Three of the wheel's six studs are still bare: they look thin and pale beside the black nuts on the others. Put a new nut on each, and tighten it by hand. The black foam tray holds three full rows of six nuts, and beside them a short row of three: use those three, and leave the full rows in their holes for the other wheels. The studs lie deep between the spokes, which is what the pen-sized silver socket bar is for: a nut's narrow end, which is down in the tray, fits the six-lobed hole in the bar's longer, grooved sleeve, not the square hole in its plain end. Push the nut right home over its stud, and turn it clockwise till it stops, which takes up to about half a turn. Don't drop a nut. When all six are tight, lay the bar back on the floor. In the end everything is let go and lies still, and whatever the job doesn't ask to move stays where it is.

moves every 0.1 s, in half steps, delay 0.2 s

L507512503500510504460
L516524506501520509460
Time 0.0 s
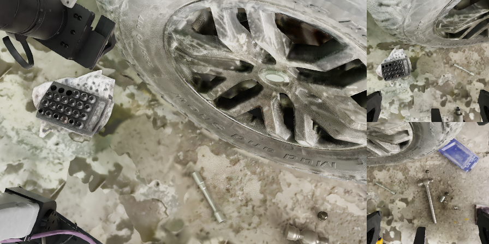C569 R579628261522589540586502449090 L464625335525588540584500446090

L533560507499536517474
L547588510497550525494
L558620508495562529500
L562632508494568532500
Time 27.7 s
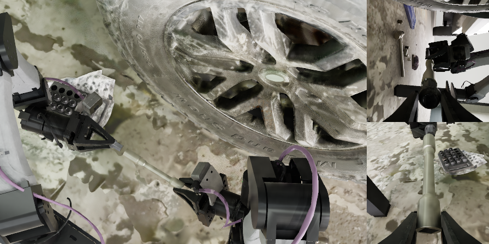C569 R496725298414531539546520586021 L461719322595513472513401499021

L504506495
L504506495
L504506495
L504504495
L503504498
hold
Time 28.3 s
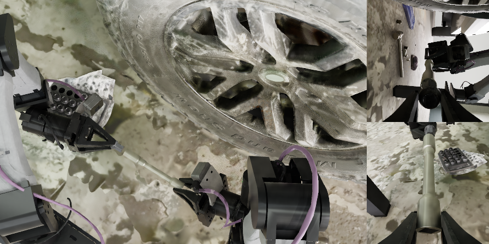C569 R496725298414531539546520586021 L461719321596511473512401499021

hold
hold
hold
hold
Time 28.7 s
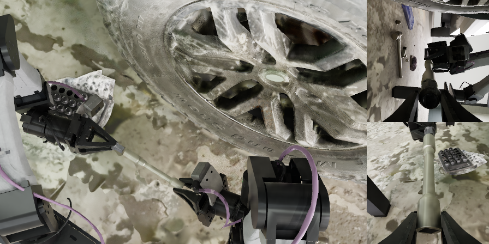C569 R496725298414531539546520586021 L461719321596511473511401499021

L501502497
L500502496502502499490
L508502490502508499490
L516502487500512500490
L514500489500510500490
L507500493500506500490
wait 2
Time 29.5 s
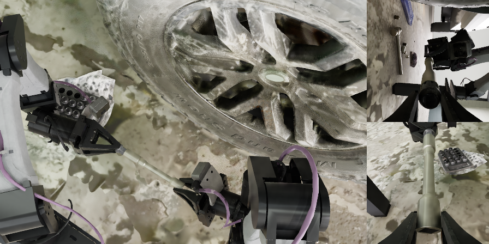C569 R496725298414531539546520586021 L464720319594511469511401498021

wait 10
L502502499501498502490
L506504501
L512506500501496502490
L517504496501494502490
L517502494498494501490
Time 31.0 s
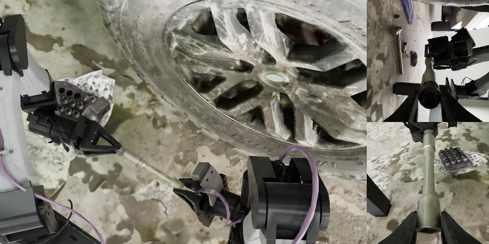C569 R496725298413531539546521586021 L464720319594511469511401498021

L517500494
R500498504 L512500500
R500498504 L508500502
R500498504 L505498504
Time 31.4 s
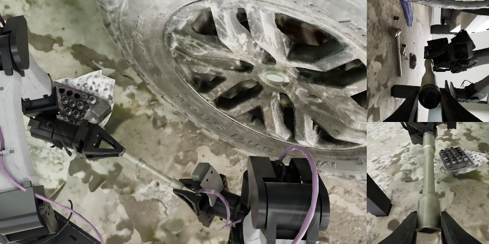C569 R496725298413531539546521586021 L465720317595510471511401499021

R502498503 L505498504
R502498503 L505498504501500502516
R500498504 L503498505501500502516
R500498504 L503498505501500502514
R502498503 L502498506
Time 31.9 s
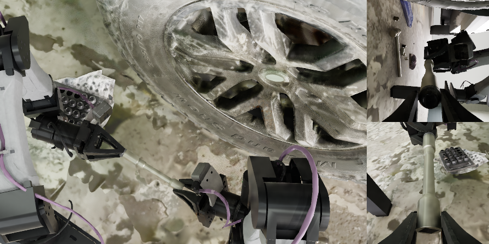C569 R496725298413531539546521586021 L466720317595510471511401500028

R502498503 L500498507
L500496507
R514500507504506495490 L491494508500500500500
R526502512505512492490 L481492507496502500500
